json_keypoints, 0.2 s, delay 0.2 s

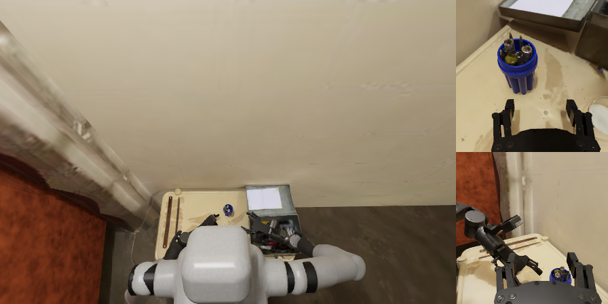R 265 -112 243, 41 91 3, 91 -41 0, 71. L 305 19 66, 48 -72 -50, -83 -55 -1, 72. Camera -15 -25 1447, 50 0 -87, -1 -100 -1
{"right": {"points": [215.3, -220.6, 238.5, 223.6, -92.6, 242.7, 306.5, -130.4, 242.5]}, "left": {"points": [247.1, 105.3, 125.5, 266.8, -6.5, 65.5, 343.1, 44.2, 66.0]}}

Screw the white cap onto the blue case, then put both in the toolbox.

{"right": {"points": [214.8, -220.3, 238.0, 222.6, -92.0, 242.1, 306.6, -130.4, 241.8]}, "left": {"points": [203.5, 94.8, 146.6, 206.0, -9.9, 72.1, 288.2, 32.3, 72.9]}}
